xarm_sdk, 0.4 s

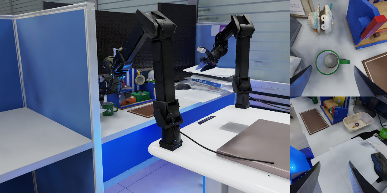R 286 -360 166, 43 65 -62, 84 -54 1, 56. L 401 223 61, 54 -19 -82, -35 -94 -1, 86. Camera -442 910 365, 65 -71 -25, -74 -68 0
right.set_servo_cartesian([285.9, -360.0, 165.8, 179.3, -51.5, 57.6])
right.set_gripper_position(538)
left.set_servo_cartesian([400.6, 223.3, 61.0, -179.3, -34.6, -21.0])
left.set_gripper_position(837)

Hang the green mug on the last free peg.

right.set_servo_cartesian([285.9, -360.0, 165.6, 179.5, -51.4, 57.4])
right.set_gripper_position(544)
left.set_servo_cartesian([409.1, 219.5, 49.7, -179.5, -35.1, -20.7])
left.set_gripper_position(849)
